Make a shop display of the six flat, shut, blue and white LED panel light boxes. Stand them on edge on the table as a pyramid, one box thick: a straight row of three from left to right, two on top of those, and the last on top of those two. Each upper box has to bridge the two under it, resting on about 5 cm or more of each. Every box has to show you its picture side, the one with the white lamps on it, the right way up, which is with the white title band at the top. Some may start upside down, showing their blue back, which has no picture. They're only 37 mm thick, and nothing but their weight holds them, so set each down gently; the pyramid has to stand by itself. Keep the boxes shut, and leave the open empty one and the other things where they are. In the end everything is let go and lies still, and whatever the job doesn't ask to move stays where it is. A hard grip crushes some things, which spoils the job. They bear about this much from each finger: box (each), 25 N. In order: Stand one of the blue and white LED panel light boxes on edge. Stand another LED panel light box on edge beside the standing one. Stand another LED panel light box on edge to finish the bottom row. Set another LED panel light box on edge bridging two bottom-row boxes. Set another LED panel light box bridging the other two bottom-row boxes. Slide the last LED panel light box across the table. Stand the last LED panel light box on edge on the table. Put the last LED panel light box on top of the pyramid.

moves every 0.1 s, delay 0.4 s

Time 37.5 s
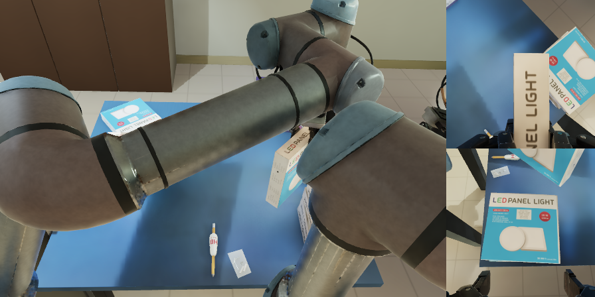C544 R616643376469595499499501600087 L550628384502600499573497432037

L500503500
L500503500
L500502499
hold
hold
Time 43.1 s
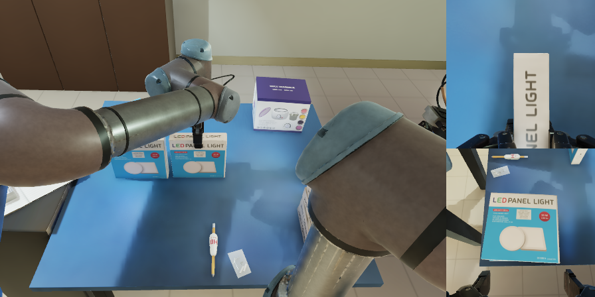C544 R616643376470595499499500600087 L487674432500600500502500400037

L500500500
hold
hold
hold
hold
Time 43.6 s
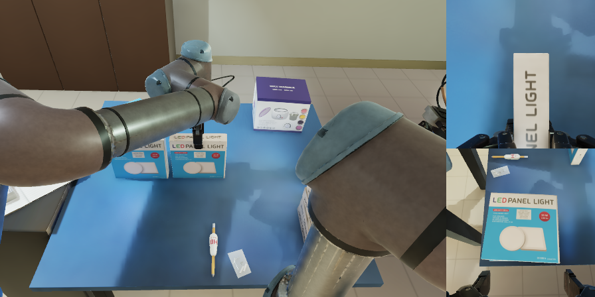C544 R616643376470595499499500600087 L487675432500600500502500400037

L500499500500500500525
L500499500500500500525
L500499500500500500525
L500499500500500500525
L500494500500500500540
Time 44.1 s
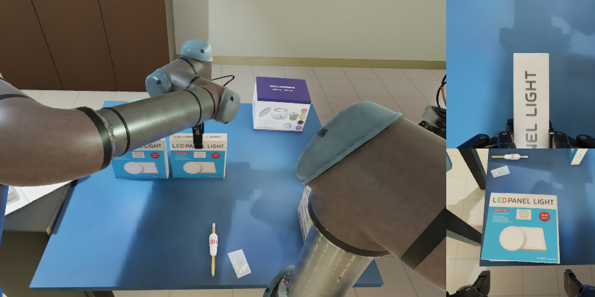C544 R616643376470595499499500600087 L487675432500600500502500400037

L500488500500500500529
L500478499500500500526
L500469499501500500526
L500460495501500499519
L500455491
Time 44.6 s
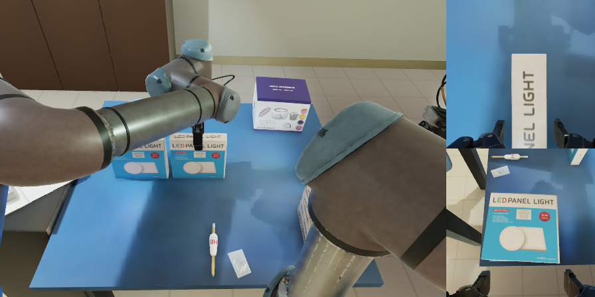C544 R616643376470595499499500600087 L487674432500600500502500400062

L501453482
L501452473
L501453463
L501455456
L501462456
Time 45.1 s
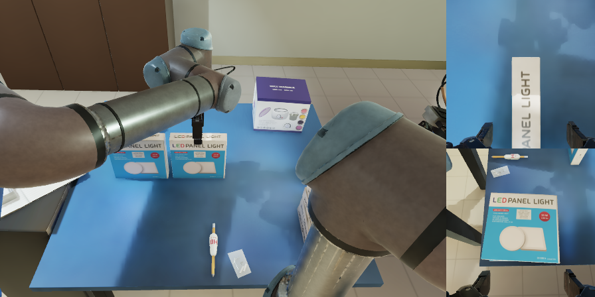C544 R616643376470595499499500600087 L487665432500600500502500400087

L501467458
L501477469
L500485479
L500492488
L500496494
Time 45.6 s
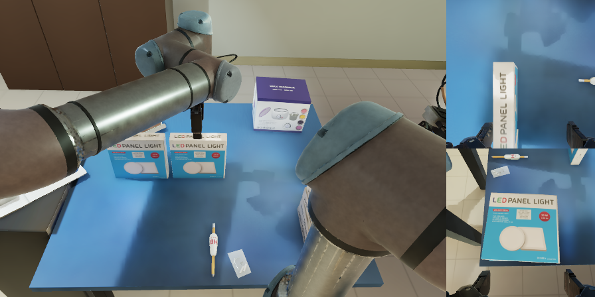C544 R616643376470595499499500600087 L487652421500600500502500400087

L500498497
L500499498
hold
hold
hold
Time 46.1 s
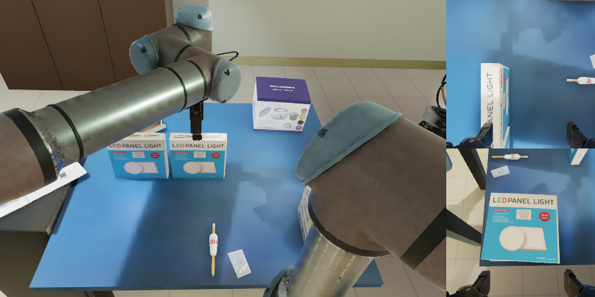C544 R616643376470595499499500600087 L487647415500600500502500400087

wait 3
L502501501
L506504502500498499500
L513508504501495497500
L522513505501491495500
L532519507502486492500
L541524507502483490500
L550529508502479487500
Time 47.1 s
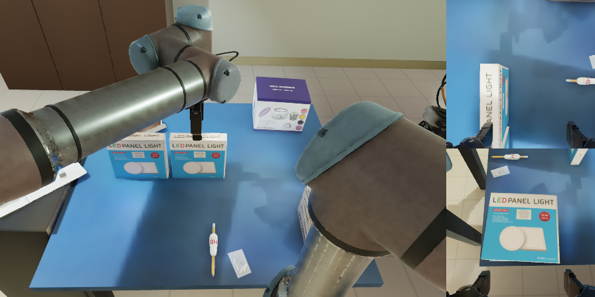C544 R616643376470595499499500600087 L488647415501600501503501400087

L557532507501476484500
L564535506500473482500
L569536503499471480500
L572537500497470478500
L574536496495469476500
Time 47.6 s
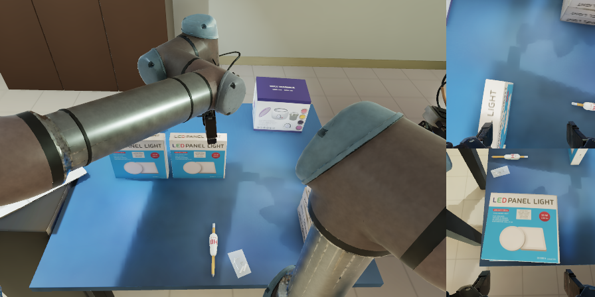C544 R616643376470595499499500600087 L498652417509600504518502402087

L575535492493468474500
L575534487491468473500
L574532481488469472500
L571529476485470471500
L567526470483471471500
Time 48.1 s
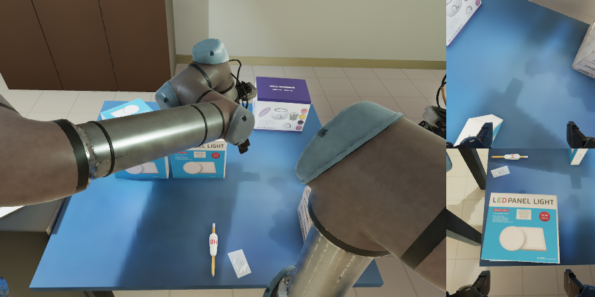C544 R616643376470595499499500600087 L521664418531595509549492413087

L562523465481473471500
L557520460479475471500
L550516456477478472500
L544513453476480473500
L537511451475483474500
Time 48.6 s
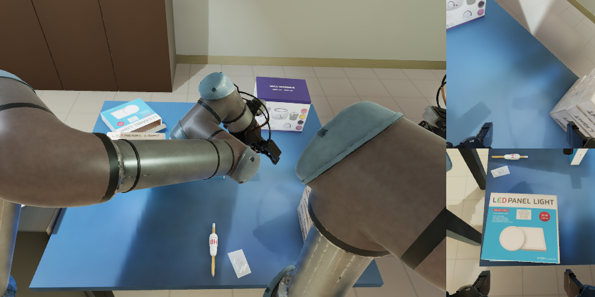C544 R616643376470595499499500600087 L542672411555583511567464435087

L531509449474485476500
L525507449475488478500
L520505450475490480500
L515503452477492482500
L511502455479494484500
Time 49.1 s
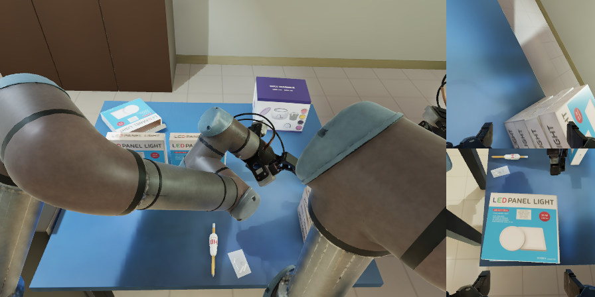C544 R616643376470595499499500600087 L555675399573568508564435460087

L507502460481495487500
L505502465484497489500
L503502472487498492500
L501502480490499494500
L501502487494499497500
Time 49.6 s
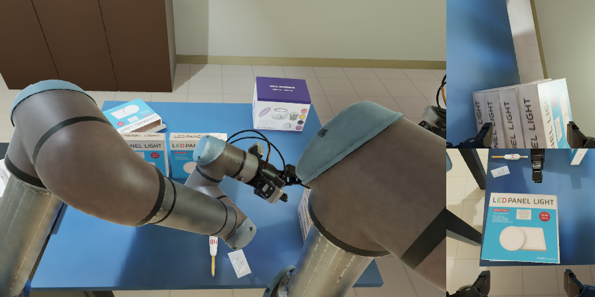C544 R616643376470595499499500600087 L562676385586552501551416485087

L500502493496500498500
L500502496
L500502498
L500502499
L500502500
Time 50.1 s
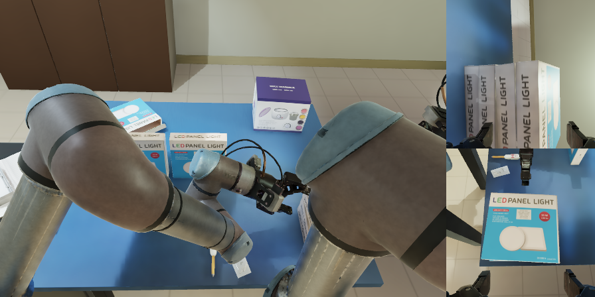C544 R616643376470595499499500600087 L562676377590544497544410498087

hold
hold
R504531500500501508500
R506587495500503523500
R504614491501505531500
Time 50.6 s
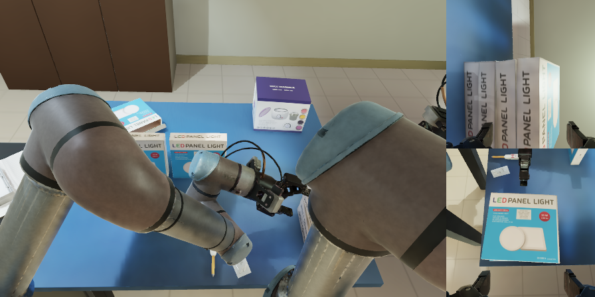C544 R616643376470595499499500600087 L562676376590543496543410499087

R503600491501505527500
R500570492501504519500
R499540494501502511500
R499520497500501505500
R499510498
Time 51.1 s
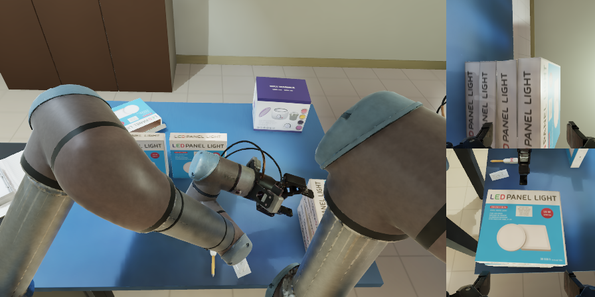C544 R617658376457590500501501600087 L562677376590544496544410499087

R499505499
R499502500
hold
hold
hold
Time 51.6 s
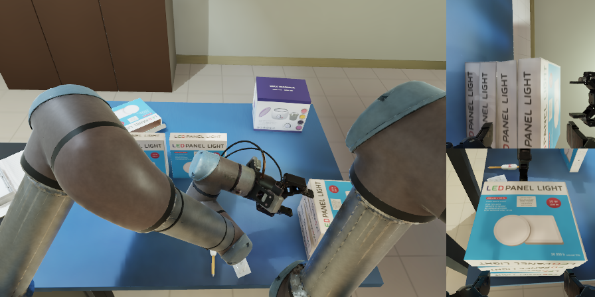C544 R617671374446584502504500600087 L562677376590544496544410499087

hold
hold
hold
hold
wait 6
R500506500 L501503500500500500487
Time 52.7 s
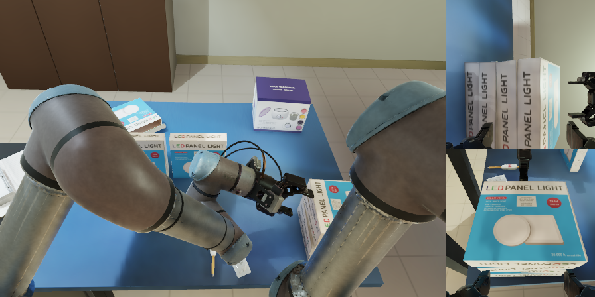C544 R617672374446584502504500600087 L562677376590544496544410498087

R500511500 L501506500500500500487
R499517500 L503508500500500500487
R497521499 L504511499
R496523499 L505512499500500501492
R495524500 L506512499
R492522500 L507511500
R489520500 L508510500
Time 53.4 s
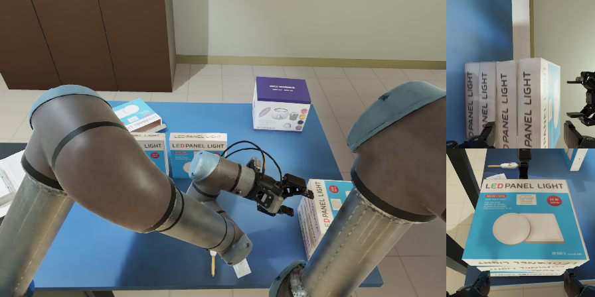C544 R617673374446584502504500600087 L563677376590543496543410498078

R484515500 L509509500
R481510501 L510507500
R479506501 L511506500
R478503501 L512505500
R477502501 L509504500
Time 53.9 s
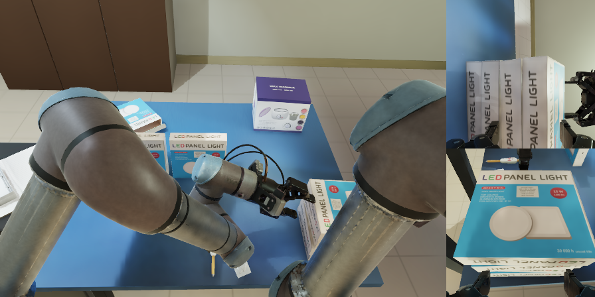C544 R615680374446584502504500600087 L565680376590544496544410498074

R477501501 L506504500
R476501501 L504504500
R476501501 L502503500
R476501501 L501503500
R476501501 L501503500
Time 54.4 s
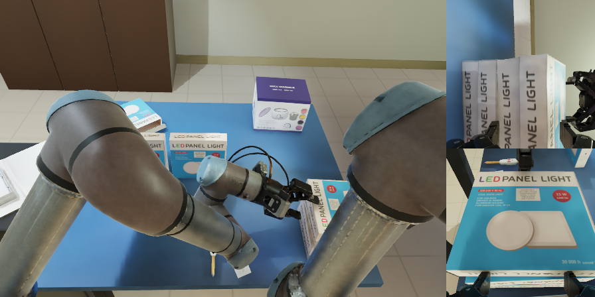C544 R609681374446584502504500600087 L567681376590544496544410498074

R480501500 L500502500
R484501500
R490501500
R494501500
R500496500 L500492500
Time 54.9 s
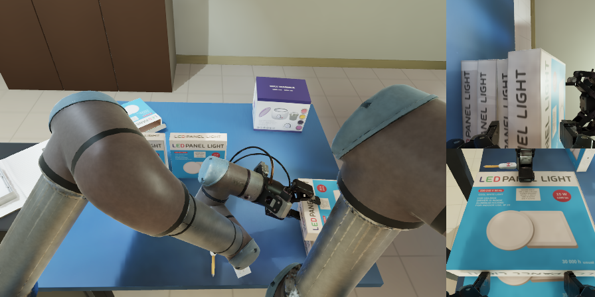C544 R602681375446584502504500600087 L568681376590544496544410498074

R506491500 L501485500
R514483499 L503472500500500500490
R521476499 L505459500500500499490
R525473499 L508454499500500499481
R527472499 L510450499500500499481
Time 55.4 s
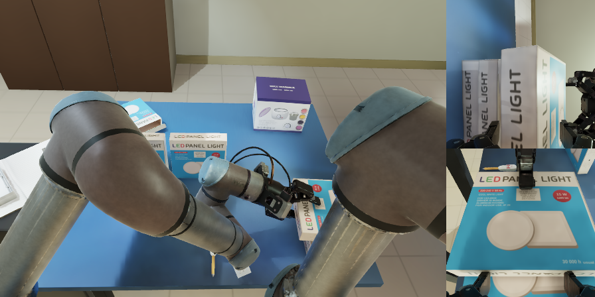C544 R600681374446584502504500600087 L568682376590544496544410498074

R524475499 L511455499501500499467
R520479499 L511461499501500499473
R514486499 L508472500501500500477
R509491499 L506481500500500500482
R505496500 L503488500500500500488
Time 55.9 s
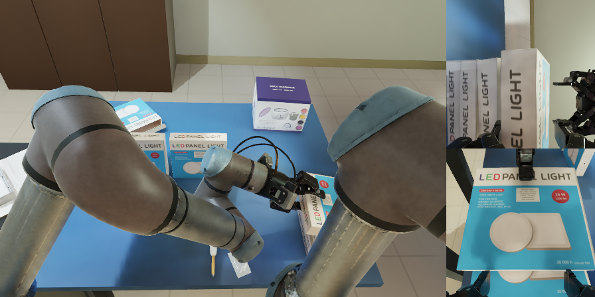C544 R605674374446584502504500600087 L570672376590544496544410499062

R503498500 L502492500
L501494500
L500495500
L500496500
L500497500
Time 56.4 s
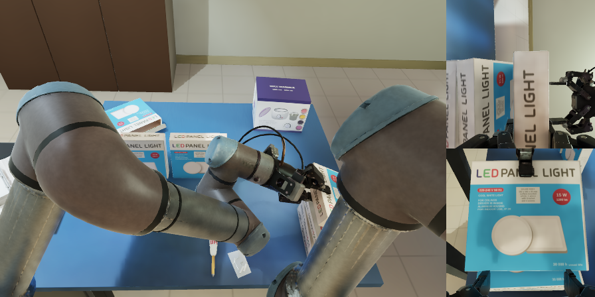C544 R609670374446584502504500600087 L572665376589545496545410499038

hold
hold
hold
hold
R501498500 L499497501500500502500
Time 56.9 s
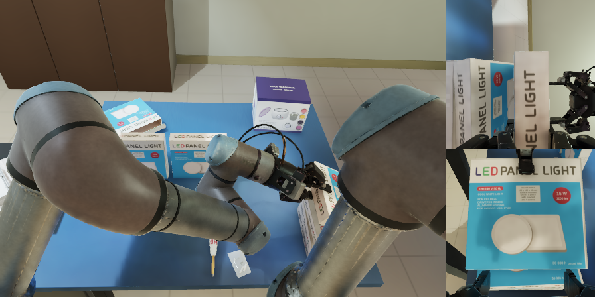C544 R610670374446584502504500600087 L572663376590544496544410499037

R501496500500500499500 L498494501500500505500
R503492500500500497500 L495487505501502510500
R505488500500500495500 L492482508501503514500
R507483500500500493500 L488476511502507519500
R508479500500500491500 L484472515502509523500
R508478500500500490500 L481470516503512525500
R508477500500500490500 L479470517503514526500
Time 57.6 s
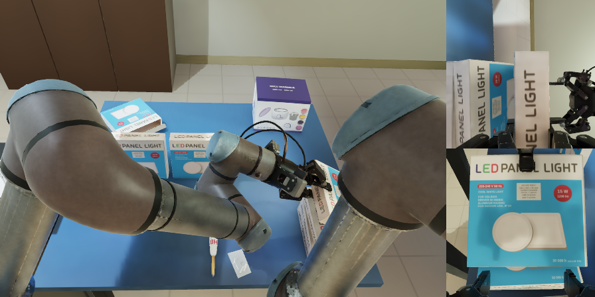C544 R610669374446584502504500600087 L572662376588547496547412498037

R508478500500500490500 L479471516504516526500
R507478500500500491500 L479472515505517526500
R507480500500500492500 L480474514506518525500
R507481500500500492500 L481475513506519525500
R506482501500500493500 L482477512507519524500
